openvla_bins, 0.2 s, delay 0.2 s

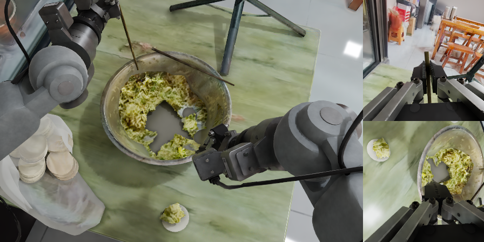R 35 60 704, -42 9 90, -39 -92 -9, 1. L -148 -300 795, 21 -73 65, 95 0 -31, 6. Camera 864, 0 -46 -89

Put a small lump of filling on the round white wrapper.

128 129 136 130 125 128 0 129 136 135 129 128 128 0
